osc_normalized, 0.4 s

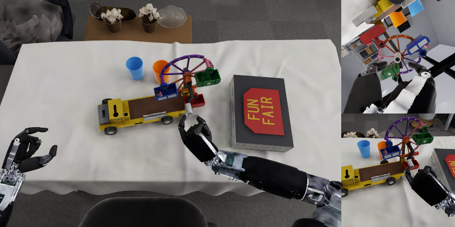R 383 -90 140, 98 19 -1, -16 85 50, 43, tips 28 8 145, 17 73 142, 2 26 75, -14 30 76, -32 34 79. L 313 306 172, 45 -88 13, 79 46 40, 43, tips -16 16 142, -6 82 138, 6 33 70, 22 35 69, 39 39 69. Camera 112 -23 772, 42 0 -91, -1 -100 0

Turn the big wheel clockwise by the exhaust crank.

[0.108, 0.016, -0.031, 0.000, 0.000, 0.000, -0.01, 0.000, 0.000, 0.000, 0.000, 0.000, 0.000, 0.000, 0.000, 0.000, 0.000, 0.000, 0.000, 0.000, 0.000, 0.000, 0.001, 0.002, 0.002, 0.000, -0.003, 0.003, 0.05, 0.000, 0.000, 0.000, 0.000, 0.000, 0.000, 0.000, 0.000, 0.000, 0.000, 0.000, 0.000, 0.000, 0.000, 0.000]
